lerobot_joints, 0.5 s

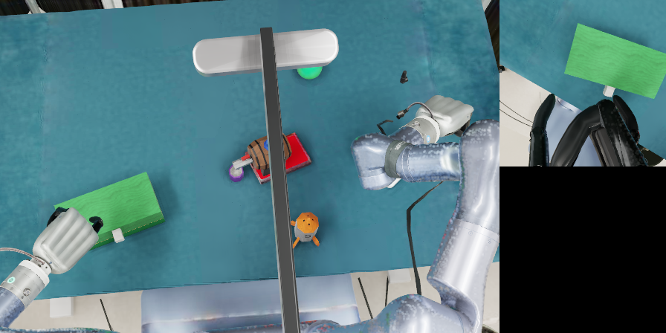R joints 71 -64 19 -103 46 90 -63, 406 -386 177, -1 0 -100, 77 -63 0, 71, tips -14 83 132, -24 142 147, -25 78 85, -39 80 71, -56 81 63. L joints -14 -45 6 -107 114 70 48, 270 340 174, 14 1 -99, 55 -83 7, 75, tips 38 79 134, 53 144 142, 40 78 77, 54 79 64, 69 81 54. Camera -60 29 1331, 35 -3 -94, -9 -100 0
{"right_j1.pos": 70.9, "right_j2.pos": -63.7, "right_j3.pos": 19.0, "right_j4.pos": -103.3, "right_j5.pos": 46.3, "right_j6.pos": 89.7, "right_j7.pos": -63.4, "right_grip.pos": 69, "right_thumb_x.pos": -13.5, "right_thumb_y.pos": 83.5, "right_thumb_z.pos": 132.1, "right_index_x.pos": -23.7, "right_index_y.pos": 141.6, "right_index_z.pos": 146.5, "right_middle_x.pos": -24.5, "right_middle_y.pos": 78.0, "right_middle_z.pos": 84.7, "right_ring_x.pos": -39.0, "right_ring_y.pos": 79.9, "right_ring_z.pos": 70.7, "right_little_x.pos": -56.3, "right_little_y.pos": 80.7, "right_little_z.pos": 62.9, "left_j1.pos": -14.5, "left_j2.pos": -44.8, "left_j3.pos": 6.0, "left_j4.pos": -106.6, "left_j5.pos": 114.1, "left_j6.pos": 69.5, "left_j7.pos": 47.8, "left_grip.pos": 72, "left_thumb_x.pos": 37.8, "left_thumb_y.pos": 78.6, "left_thumb_z.pos": 134.4, "left_index_x.pos": 52.8, "left_index_y.pos": 144.3, "left_index_z.pos": 141.9, "left_middle_x.pos": 40.0, "left_middle_y.pos": 78.0, "left_middle_z.pos": 77.0, "left_ring_x.pos": 53.9, "left_ring_y.pos": 78.9, "left_ring_z.pos": 64.4, "left_little_x.pos": 69.2, "left_little_y.pos": 81.3, "left_little_z.pos": 53.7}

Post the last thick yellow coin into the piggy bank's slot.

{"done": true}
